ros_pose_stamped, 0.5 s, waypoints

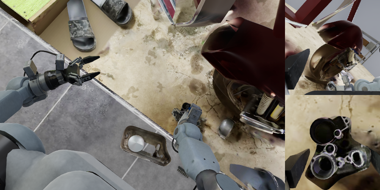R 429 -25 28, 38 15 -91, 19 -98 -8, 84. L 317 319 421, 79 -60 14, -53 -53 66, 101. Camera 150 13 1499, 15 11 -98, 59 -80 0
right_pose: {position: {x: 0.4287, y: -0.0247, z: 0.0275}, orientation: {x: -0.974, y: -0.086, z: -0.202, w: 0.061}}
right_gripper: {position: 0.0844}
left_pose: {position: {x: 0.3173, y: 0.3188, z: 0.4214}, orientation: {x: 0.654, y: 0.027, z: 0.581, w: 0.483}}
left_gripper: {position: 0.1010}

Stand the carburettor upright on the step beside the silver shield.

right_pose: {position: {x: 0.4357, y: -0.0245, z: 0.0747}, orientation: {x: -0.974, y: -0.087, z: -0.202, w: 0.061}}
right_gripper: {position: 0.0437}
left_pose: {position: {x: 0.3173, y: 0.3187, z: 0.4215}, orientation: {x: 0.654, y: 0.027, z: 0.581, w: 0.484}}
left_gripper: {position: 0.1014}
